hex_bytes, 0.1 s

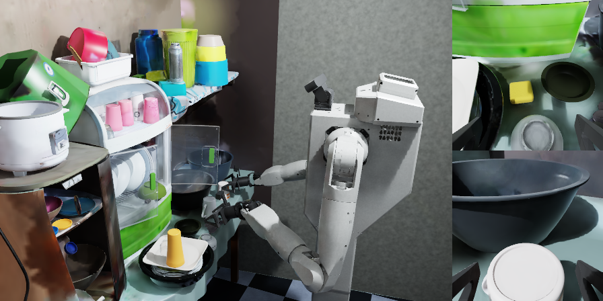R -14 1031 2245, -99 16 2, 2 -1 100, 89. L -70 938 1694, -84 39 37, 40 1 91, 84. Base. Head -7 36. Camera 1116, 0 34 94, 100 0 0

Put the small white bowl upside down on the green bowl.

80080080080080080000076D8357EA7EE7D37FF108800800800800800
